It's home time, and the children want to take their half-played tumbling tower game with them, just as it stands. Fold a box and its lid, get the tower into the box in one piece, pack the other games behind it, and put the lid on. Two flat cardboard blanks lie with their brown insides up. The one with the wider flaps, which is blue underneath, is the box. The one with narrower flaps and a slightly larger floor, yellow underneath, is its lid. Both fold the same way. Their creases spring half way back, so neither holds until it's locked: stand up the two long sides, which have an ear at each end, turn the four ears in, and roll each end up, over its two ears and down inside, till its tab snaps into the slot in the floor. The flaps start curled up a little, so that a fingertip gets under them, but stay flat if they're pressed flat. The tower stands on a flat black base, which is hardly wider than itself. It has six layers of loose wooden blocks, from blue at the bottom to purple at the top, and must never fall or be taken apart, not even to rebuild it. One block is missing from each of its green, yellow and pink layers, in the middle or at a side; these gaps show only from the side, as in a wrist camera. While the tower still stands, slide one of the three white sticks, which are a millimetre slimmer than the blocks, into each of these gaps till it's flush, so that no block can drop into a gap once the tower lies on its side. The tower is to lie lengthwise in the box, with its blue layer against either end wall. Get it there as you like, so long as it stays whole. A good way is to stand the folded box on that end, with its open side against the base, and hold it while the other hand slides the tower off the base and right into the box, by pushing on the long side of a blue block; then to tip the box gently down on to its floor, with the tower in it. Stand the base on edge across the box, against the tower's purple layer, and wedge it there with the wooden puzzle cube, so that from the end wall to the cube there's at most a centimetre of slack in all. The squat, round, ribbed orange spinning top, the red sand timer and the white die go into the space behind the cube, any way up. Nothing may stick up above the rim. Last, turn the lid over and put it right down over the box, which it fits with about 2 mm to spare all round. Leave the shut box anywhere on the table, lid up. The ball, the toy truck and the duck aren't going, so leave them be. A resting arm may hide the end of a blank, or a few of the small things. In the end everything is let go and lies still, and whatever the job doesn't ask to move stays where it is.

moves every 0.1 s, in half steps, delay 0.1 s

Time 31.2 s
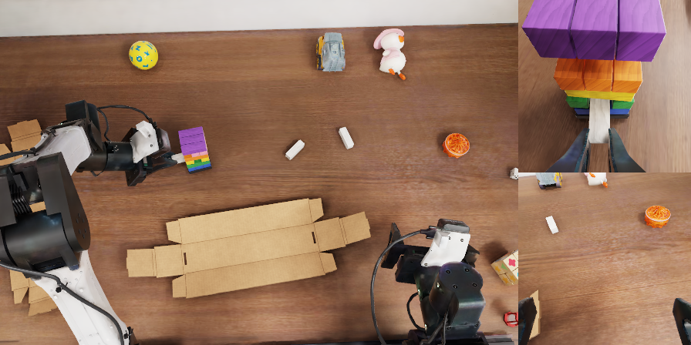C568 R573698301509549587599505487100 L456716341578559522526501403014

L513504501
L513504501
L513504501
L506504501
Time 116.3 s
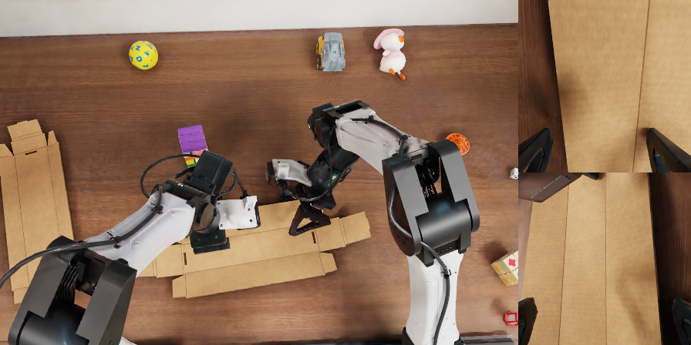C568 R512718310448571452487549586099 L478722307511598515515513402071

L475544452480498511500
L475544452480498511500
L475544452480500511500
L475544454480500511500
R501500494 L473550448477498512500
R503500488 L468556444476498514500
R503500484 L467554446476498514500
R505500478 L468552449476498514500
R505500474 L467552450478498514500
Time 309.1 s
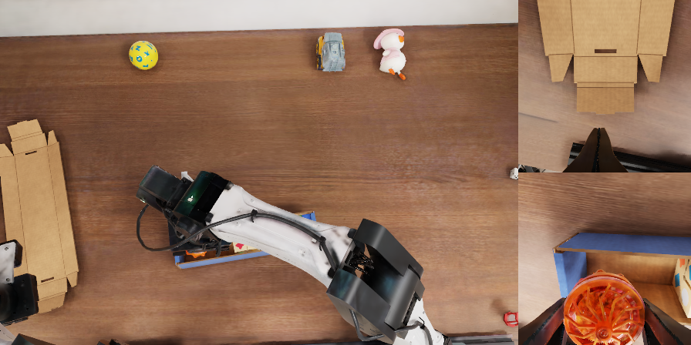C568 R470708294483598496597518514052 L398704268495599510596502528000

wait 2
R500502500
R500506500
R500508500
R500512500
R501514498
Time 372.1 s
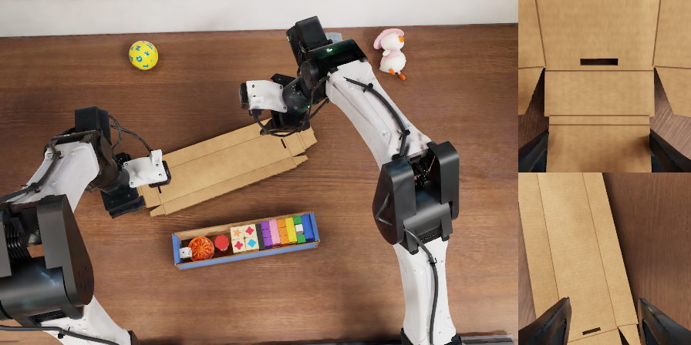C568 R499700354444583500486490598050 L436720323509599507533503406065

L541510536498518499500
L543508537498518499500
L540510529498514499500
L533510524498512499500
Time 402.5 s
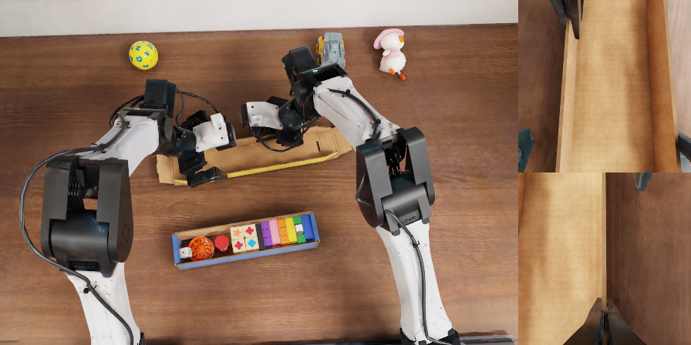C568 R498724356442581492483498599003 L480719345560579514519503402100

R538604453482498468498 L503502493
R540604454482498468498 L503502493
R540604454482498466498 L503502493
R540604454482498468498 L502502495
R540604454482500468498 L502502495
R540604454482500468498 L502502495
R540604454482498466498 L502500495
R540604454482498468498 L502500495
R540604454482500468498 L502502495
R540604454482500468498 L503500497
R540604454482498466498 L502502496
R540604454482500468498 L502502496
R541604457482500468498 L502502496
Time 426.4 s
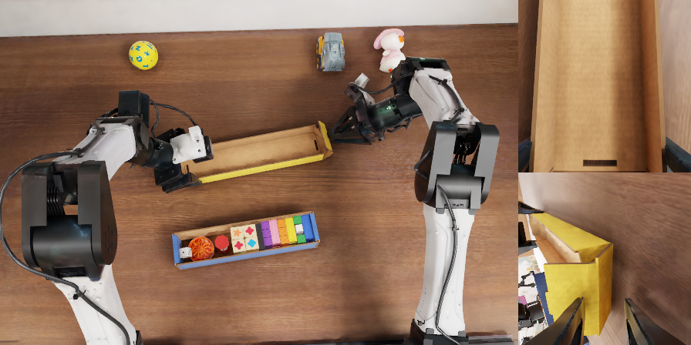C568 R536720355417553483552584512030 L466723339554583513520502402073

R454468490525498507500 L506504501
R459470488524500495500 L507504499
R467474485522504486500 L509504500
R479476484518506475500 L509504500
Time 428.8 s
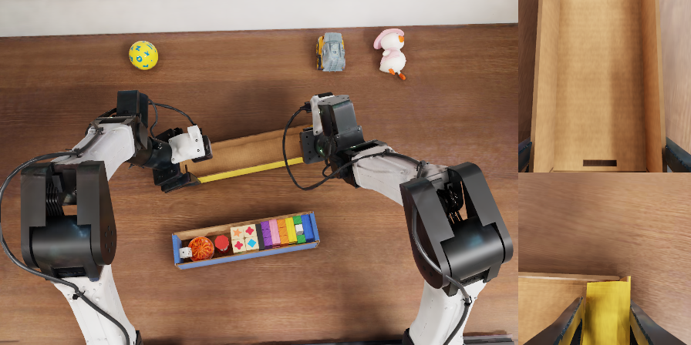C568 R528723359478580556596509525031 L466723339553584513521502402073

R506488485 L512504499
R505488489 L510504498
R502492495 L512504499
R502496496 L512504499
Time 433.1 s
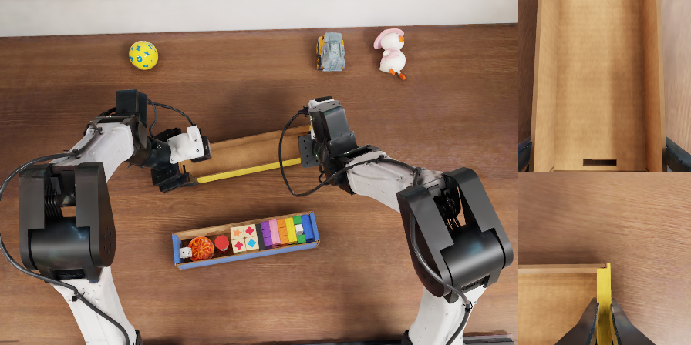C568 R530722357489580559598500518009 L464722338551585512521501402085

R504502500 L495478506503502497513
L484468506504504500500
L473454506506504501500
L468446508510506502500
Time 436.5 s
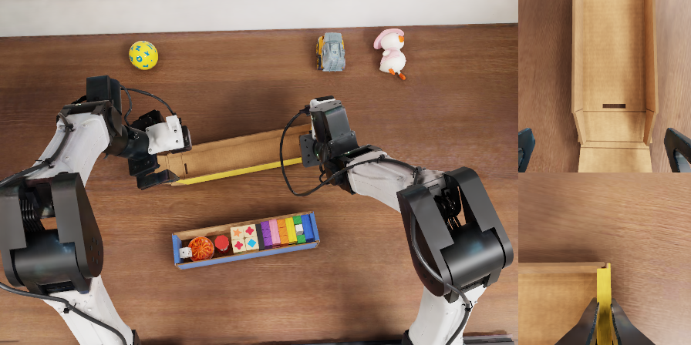C568 R530722358490580560598499518009 L456712341548586517519509402098

L506560476484500497500
L505556474481498498500
L504552471481498498500
L506548472483498499500
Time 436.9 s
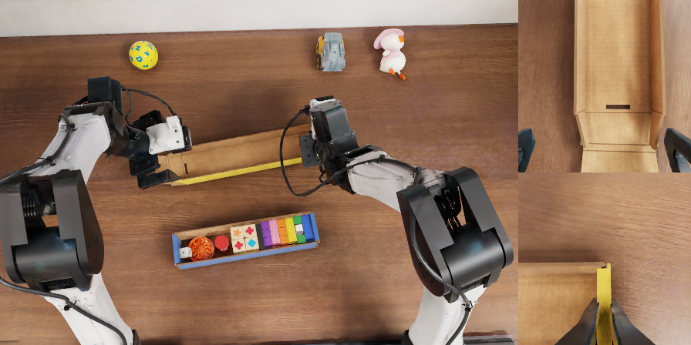C568 R530722358490580560598499518009 L456713341548586518519509402098

L505548474483498499500
L504546471483498499500
L503546473483498499500
L503538477486500498500
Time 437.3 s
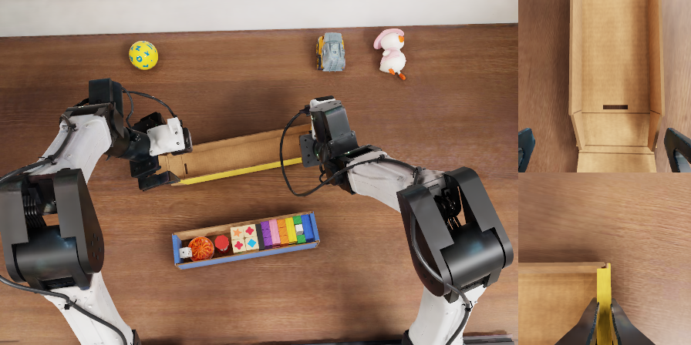C568 R530722358490580560598499518009 L456715340549586516519507402098

L504522486492500499500
L502508495
L502502496
hold
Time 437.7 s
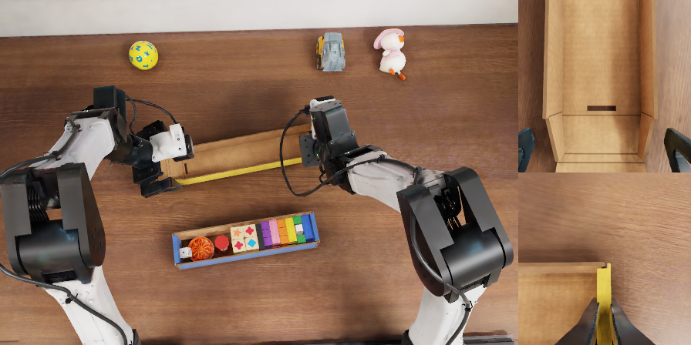C568 R530722358490580560598499518009 L456719338549586512519502402098

L501500498500500500460
L500500500500500500460
L502500501500500500460
L504500502500500500466
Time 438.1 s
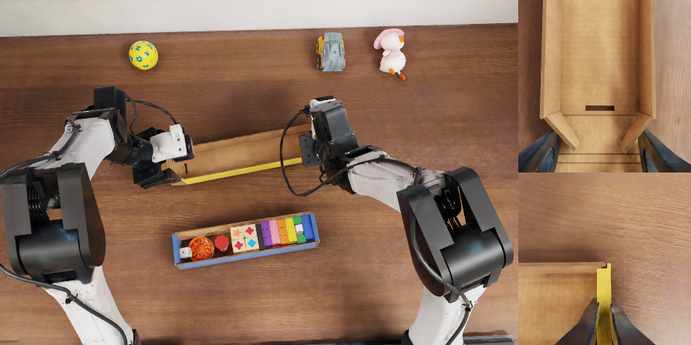C568 R530722358490580560598499518009 L456719338549586512520502402053

L506500501500500500478
L510498502500500500494
L512500503
L514500504
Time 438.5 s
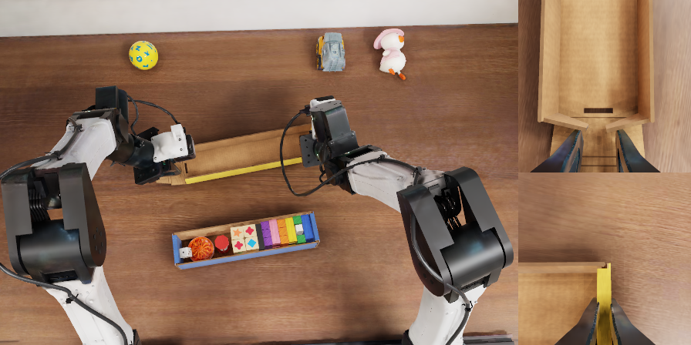C568 R531722358490580560598499518009 L457719338549586511520502402025

L509500504
L505500502
hold
hold
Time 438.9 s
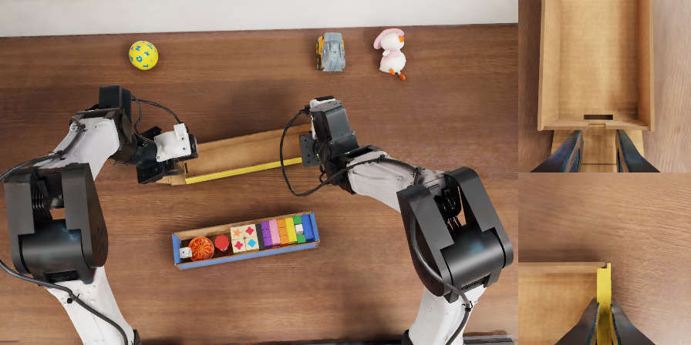C568 R531722358490580560598499518009 L458719338549586511520502402025

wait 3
L479484497500500500506
L458470492500500500506
L440452493492482499500
L426434504489462500500
L430434515485444500500
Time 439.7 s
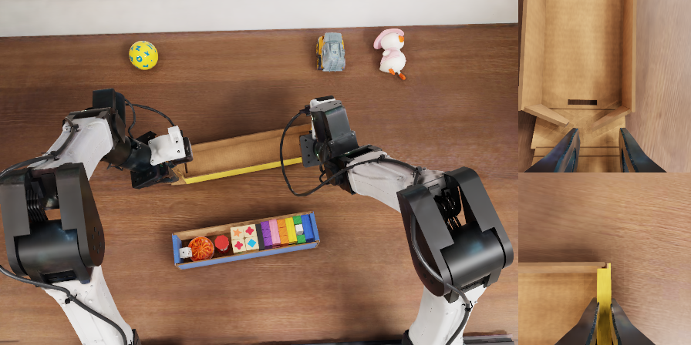C568 R531722358490580560598499518009 L454718334549587506524493403030

L440440517478430499500
L449446517473422501500
L452452514471416502500
L452456514468414503500
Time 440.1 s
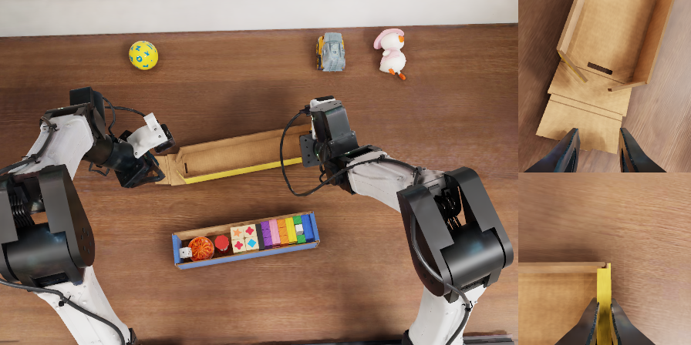C568 R531722358490580560598499518009 L448716334549587507552478418030

L453458512466412502500
L455462513466410502500
L457464514466410502500
L457470514466410502500
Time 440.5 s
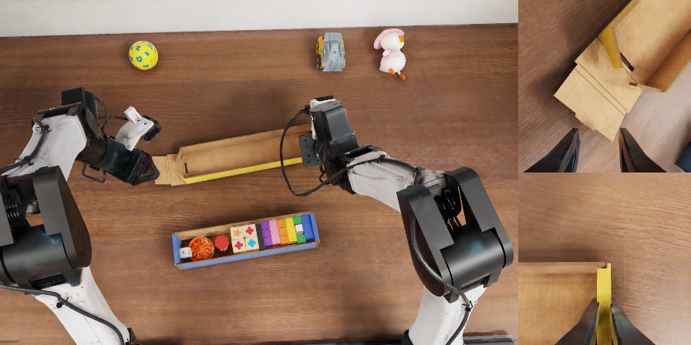C568 R531722358490580560598499518009 L445715334546589507579463452030

L457474514466412502500
L458490512468420503500
L459506513472426503500
L465520511481446504500
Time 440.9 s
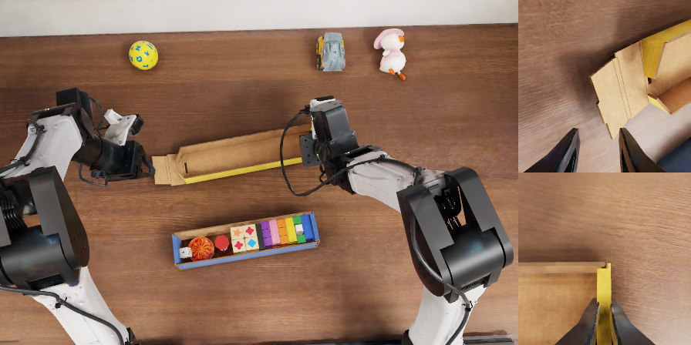C568 R531722358490580560598499518009 L442716334543590508590457494030

L469536506485460504500
L476532496488476503500
L478522490490484502500
L478508495494490504500
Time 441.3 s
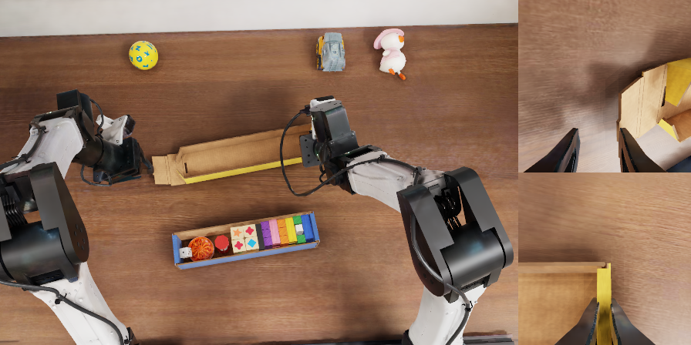C568 R531722358490580560598499518009 L440720336542590509589457514030

L478504495496494505500
L477504497498494505500
L477504497498496504500
L480504496
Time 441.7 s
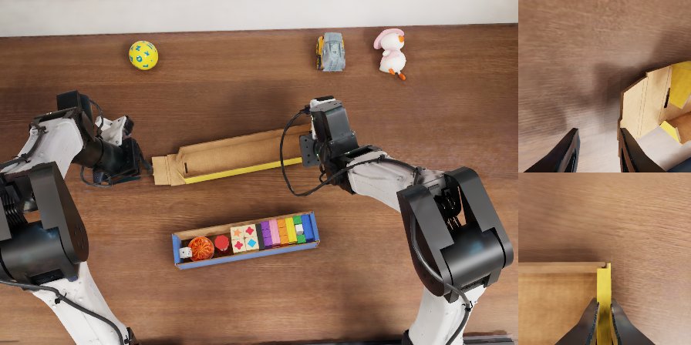C568 R531722358490580560598499518009 L440720335541591510589458515030

L488502497
L496500498
hold
L523500503500502496500
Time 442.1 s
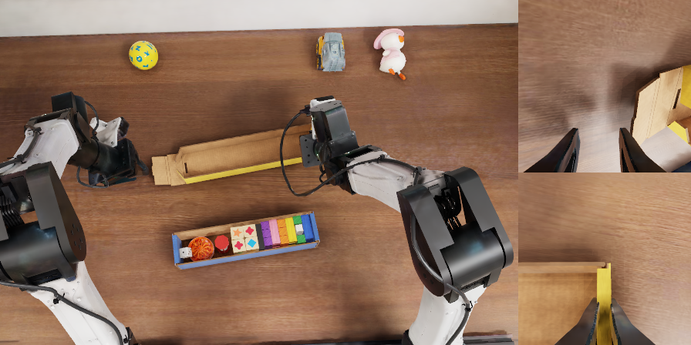C568 R531722358490580560598499518009 L437720335540591510590459517030

L545500507501502492500
L545494507504502480500
L543488506505500469500
L537484505507500459500
L541480505509502451500
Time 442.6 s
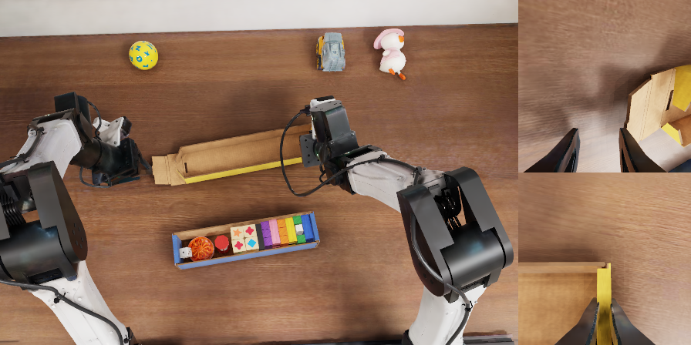C568 R531722358490580560598499518009 L439720336544589511587455518030

L545474507512504448500
L548468510515506447500
L558466513515506446500
L561466516518506445500
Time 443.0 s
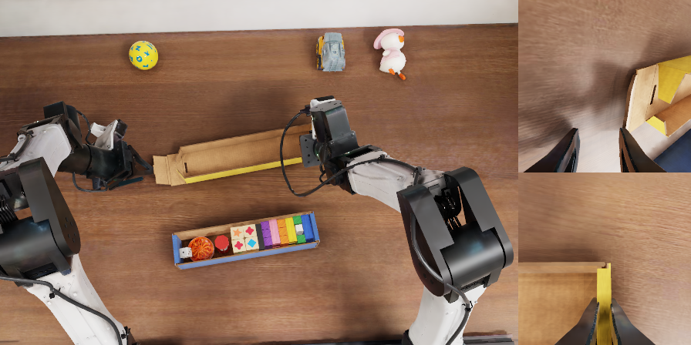C568 R531722358490580560598499518009 L441720335560579514577438518030

L557464519518504445500
L550462520519504447500
L549464522518504460500
L548464526517504471500
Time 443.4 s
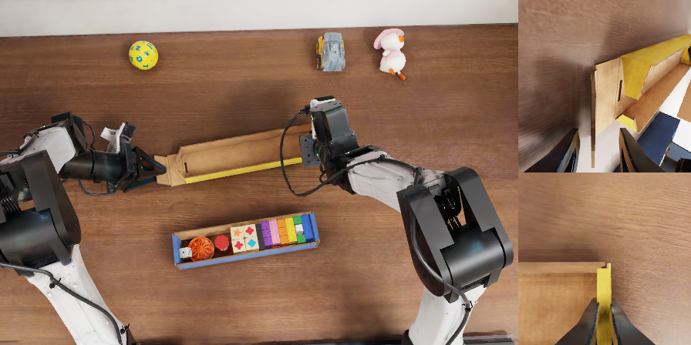C568 R531722358490580560598499518009 L449719335577562514560421515030

L545464527515502481500
L549470524514502484500
L555474520509502489500
L558476513504500491500
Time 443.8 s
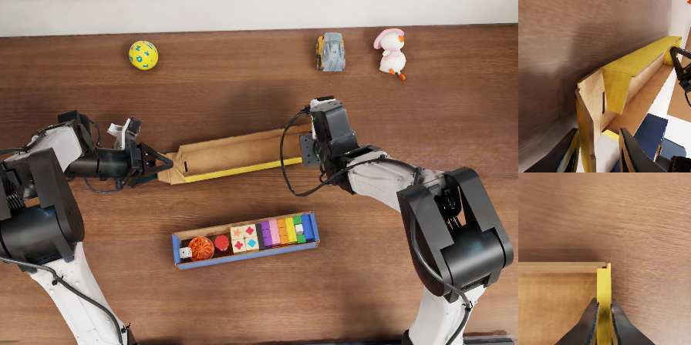C568 R531722358490580560598499518009 L453718338581556517555417510030

L550474507501500492500
L535468505498500504500
L525464509499500517500
L519464511502500529500
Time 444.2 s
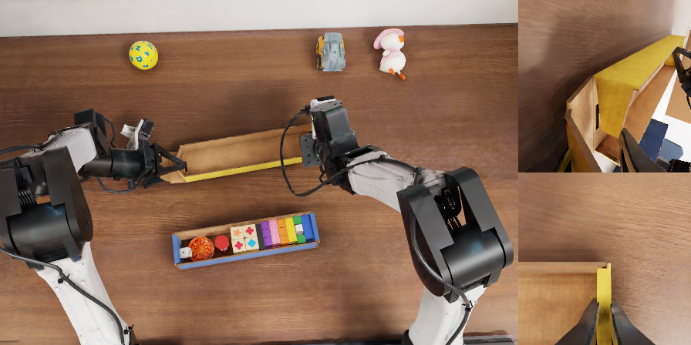C568 R531722358490580560598499518009 L459720338581557515556418513030

L517466512502500536500
L514470508501500538500
L510476507498498539500
L509478509500498539500
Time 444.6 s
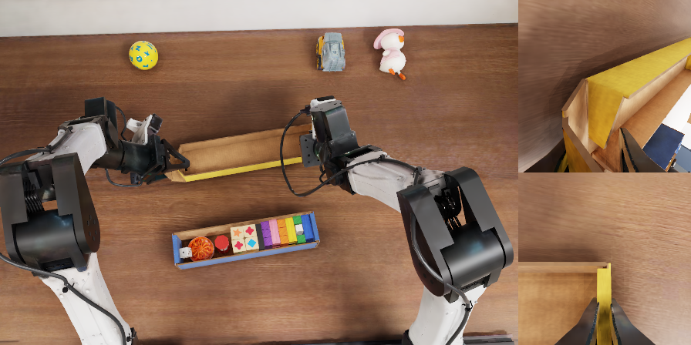C568 R531722358490580560598499518009 L460719338569571512570430515030

L509476510500498539500
L508474512502498540500
L506472516502498540500
L504470519504498541500
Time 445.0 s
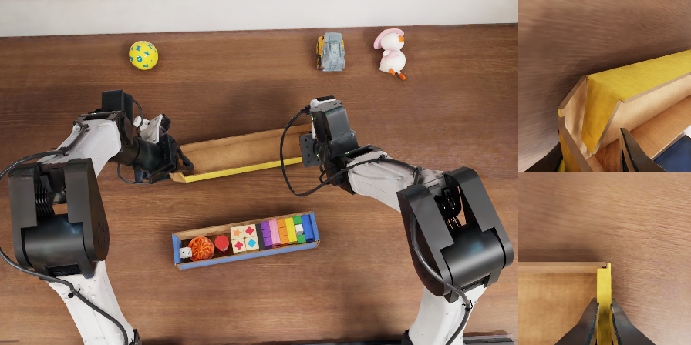C568 R531722358490580560598499518009 L461721338553584508582446517030

L504470519504498541500
L504472519504498541500
L504474519504498539500
L504474519504498539500
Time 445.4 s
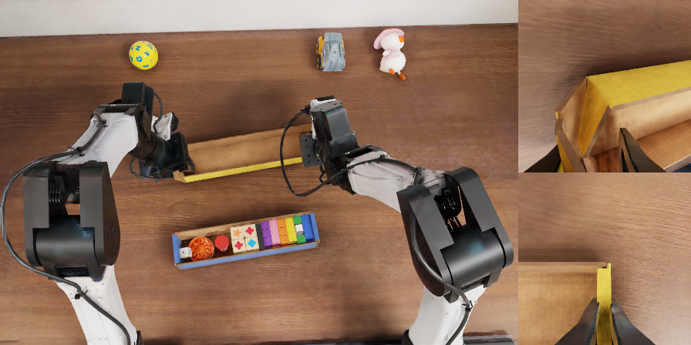C568 R531722358490580560598499518009 L462722338535594504592465518030

L506476520503498537500
L506478520503498537500
L508484521502498536500
L506488520504498526500
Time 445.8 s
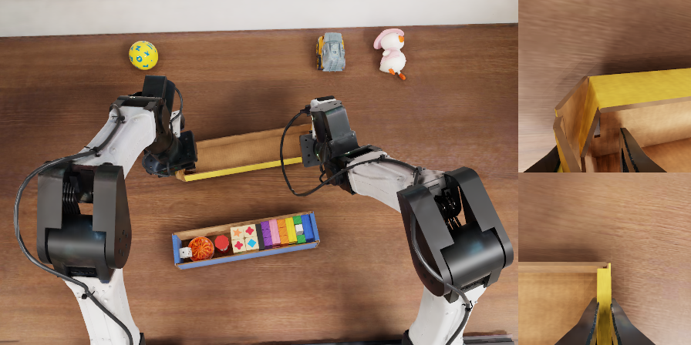C568 R531722358490580560598499518009 L462721338513599501597487518030

L507488518504498515500
L507486518506498505500
L510486517505500502500
L511486516
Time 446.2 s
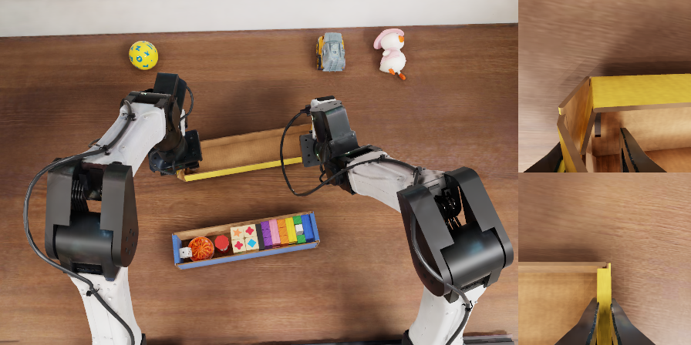C568 R531722358490580560598499518009 L461721338508600501598492519030

L512486516
L511488514
L510492507
L505496502
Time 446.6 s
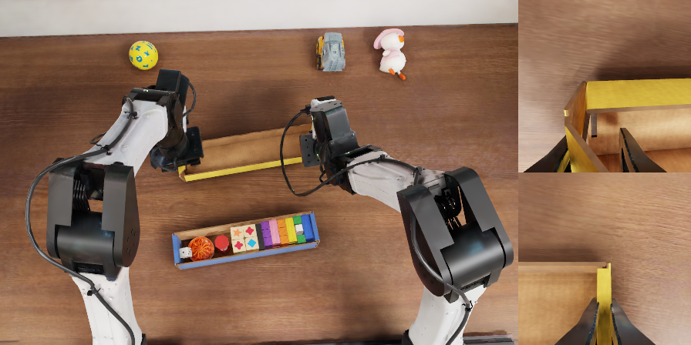C568 R531722358490580560598499517009 L462720340506600503598493519030

L504498502
L504498502
L504498500
hold
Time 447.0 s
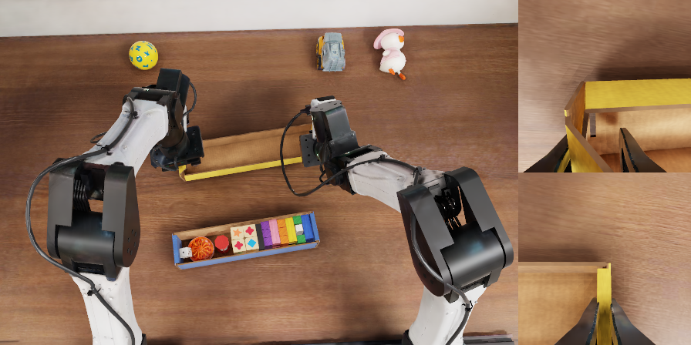C568 R531722358490580560598499517009 L462719340506600503598494519030

hold
L501502498500500504492
L498506499498500510492
L493506497498500514484
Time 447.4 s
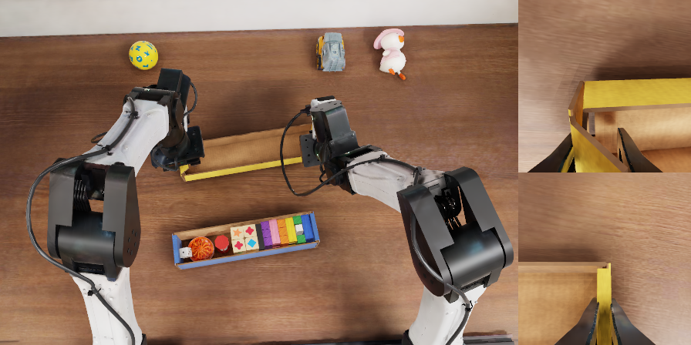C568 R531722358490580560598499517009 L462719340505600503598495519025

L492506499498500514485
L494504499498500510488
L500504500499500506492
L504502502499500502495
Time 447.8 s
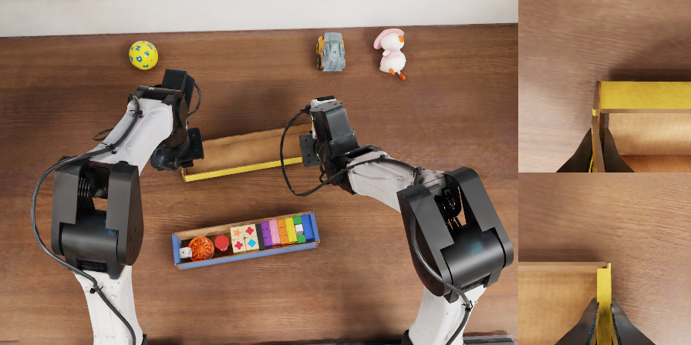C568 R531722358490580560598499518009 L460720339497600501598503519005

L504502502
L504502502
L504504500
L504504500
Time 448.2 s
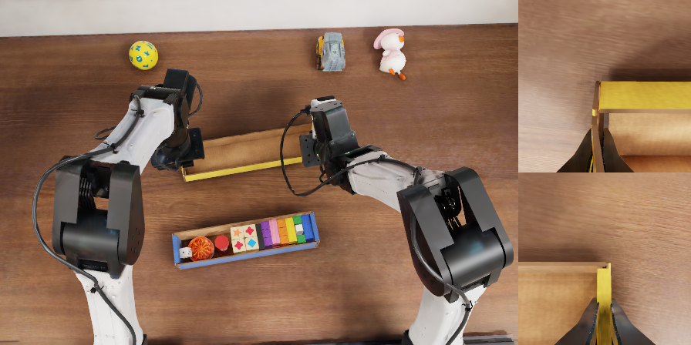C568 R531722358490580560598499518009 L460720340496600501598504518005

L504504500
L504502500
L504502500
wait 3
L503502499501498498527
L503502499501498498527
L500500500500500500518
L489500500
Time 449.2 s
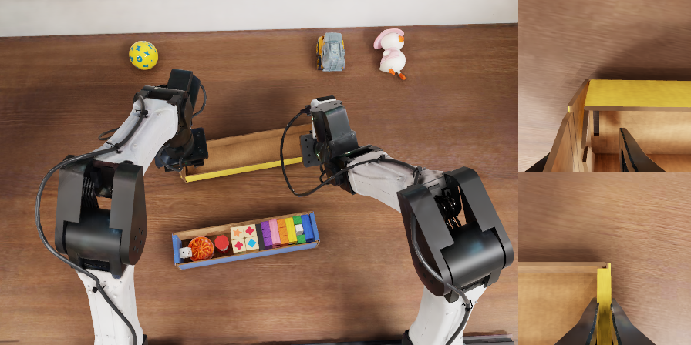C568 R531722358490580560598499518009 L462720340497600501598502519030

L487500499
L487500501
L487498499
L491500500
L492500499
L492500499
L494498499
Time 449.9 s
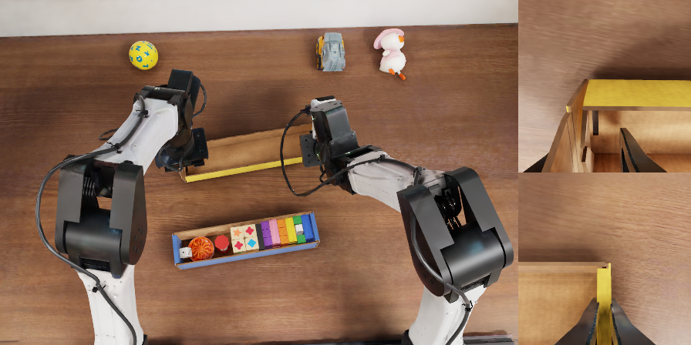C568 R531722358490580560598499518009 L462720340497600501598502519031

L494500499
L496500500
L496500498
hold
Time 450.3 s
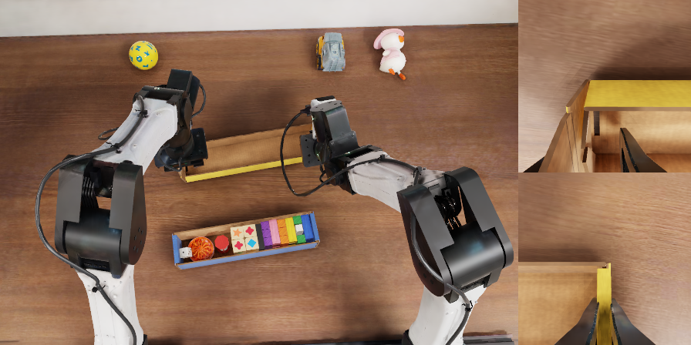C568 R531722358490580560598499518009 L462720340497600501598502518031

hold
L494478499501500498500
L492456499
L482424501507498479500
L479394508515500461500
L449400506524500441500
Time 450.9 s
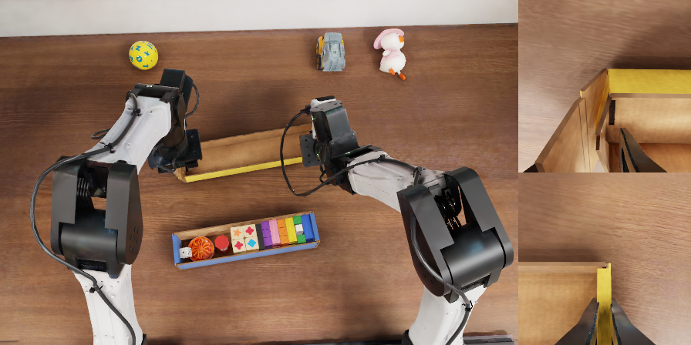C568 R531722358490580560598499518009 L458718337500600497598501520031

L430420500527504429500
L424472484519508436500
L434512477515512446500
L472538485514516463500
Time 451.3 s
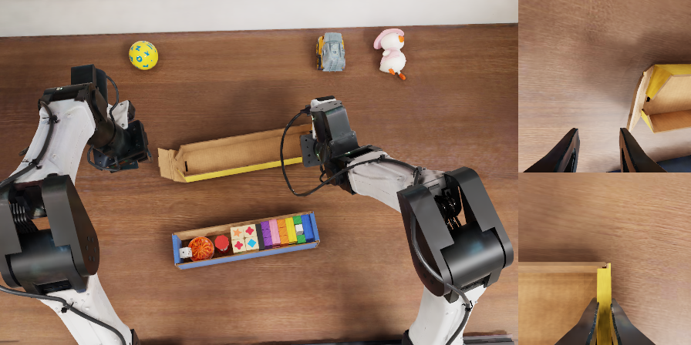C568 R531722358490580560598499518009 L440709336527596506593472525031

L497560492511516476500
L517566492505512485500
L522558490499508487500
L521532492500506489500
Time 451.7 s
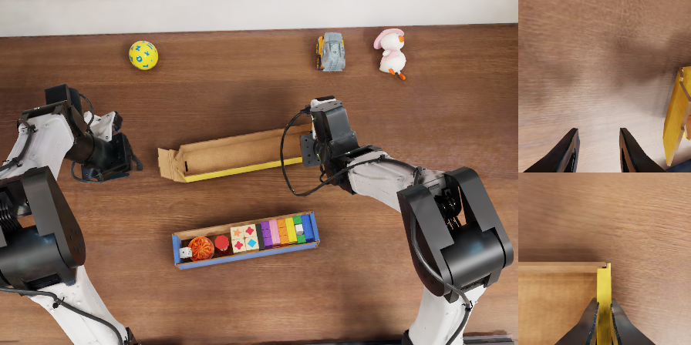C568 R531722358490580560598499518009 L435718336536593510591463518031

L518516495500504491500
L518508495500502491500
L517508497501502492500
L515508496500502491500
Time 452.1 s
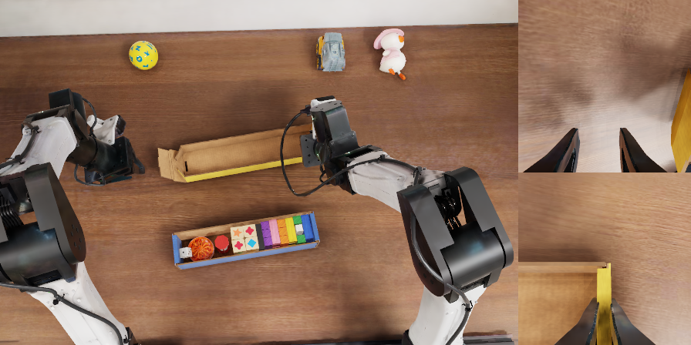C568 R531722358490580560598499518009 L436719336537593510591462518031

L516508494500502491500
L514506493499502493500
L511504496
L506502501
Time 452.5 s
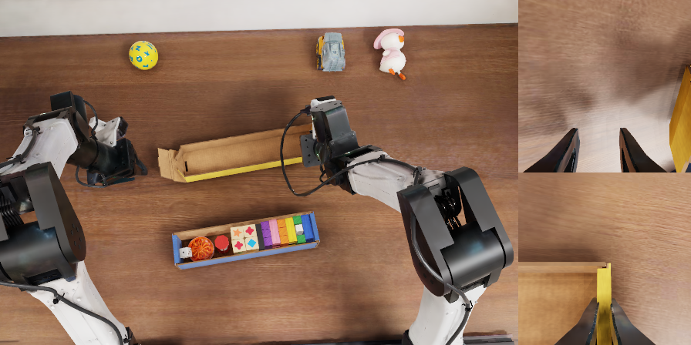C568 R531722358490580560598499518009 L437720335539591509590460517031

hold
hold
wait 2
L521500503502500496500
L542500508501500494500
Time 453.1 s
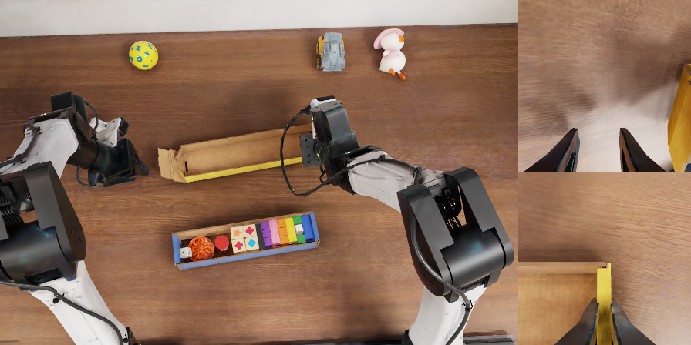C568 R531722358490580560598499518009 L437720335540591510589459517031

L543494506502500481500
L535486505504498471500
L523484503505496465500
L519482502506498461500
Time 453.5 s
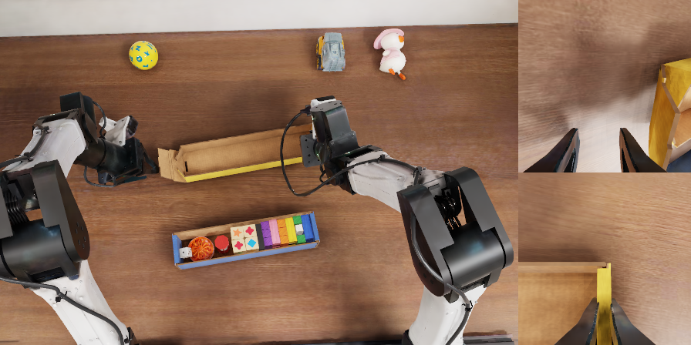C568 R531722358490580560598499518009 L443720336548587511586451515031

L516480503507498459500
L519476506510500458500
L525474507511500457500
L530472511511500455500
